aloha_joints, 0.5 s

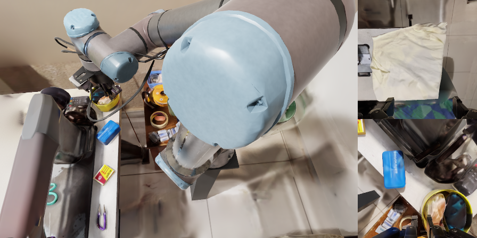R joints 40 -100 135 -130 -89 85, 339 -477 107, 5 -5 -100, 71 -70 7, 16. L joints 71 -126 113 -102 -81 -15, 376 337 413, 46 1 -89, 2 100 3, 87. Camera 142 14 765, -4 -49 -87, -99 10 -1
[1.238, -2.192, 1.965, -1.782, -1.406, -0.257, 0.99, 0.695, -1.738, 2.354, -2.262, -1.557, 1.488, 0.19]

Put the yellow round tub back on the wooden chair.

[1.238, -2.192, 1.965, -1.782, -1.406, -0.257, 0.99, 0.692, -1.653, 2.394, -2.387, -1.557, 1.485, 0.12]
